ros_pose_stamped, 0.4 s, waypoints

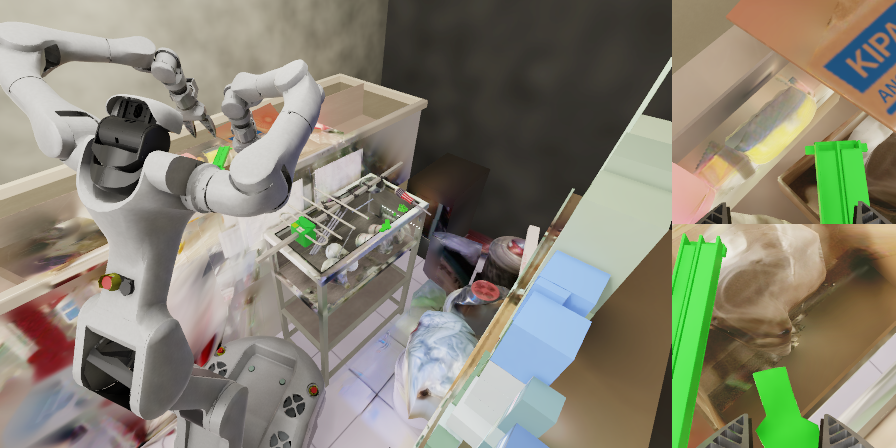R 542 158 283, 36 17 -91, 41 -91 -1, 38. L 554 385 366, 41 16 -90, 38 -92 0, 69. Camera -416 -560 978, 70 27 -66, 37 -93 0
right_pose: {position: {x: 0.5418, y: 0.1583, z: 0.2828}, orientation: {x: -0.956, y: -0.206, z: -0.201, w: 0.048}}
right_gripper: {position: 0.0378}
left_pose: {position: {x: 0.5538, y: 0.3850, z: 0.3661}, orientation: {x: -0.956, y: -0.189, z: -0.222, w: 0.042}}
left_gripper: {position: 0.0686}

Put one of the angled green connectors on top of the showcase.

right_pose: {position: {x: 0.5427, y: 0.1588, z: 0.2827}, orientation: {x: -0.956, y: -0.206, z: -0.206, w: 0.047}}
right_gripper: {position: 0.0529}
left_pose: {position: {x: 0.5537, y: 0.3848, z: 0.3660}, orientation: {x: -0.955, y: -0.189, z: -0.222, w: 0.042}}
left_gripper: {position: 0.0703}
